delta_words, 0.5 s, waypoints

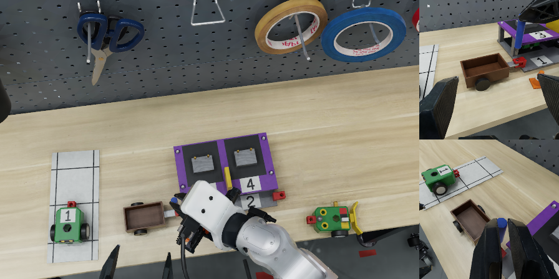R -48 697 155, -76 47 45, 51 0 86, 9. L -104 730 79, 14 22 96, 99 0 -14, 75. Camera 787, 0 94 35, 100 0 0

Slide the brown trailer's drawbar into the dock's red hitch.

R right 2 down 13 near 2 tipaway 0 close 9 L right 0 close 1
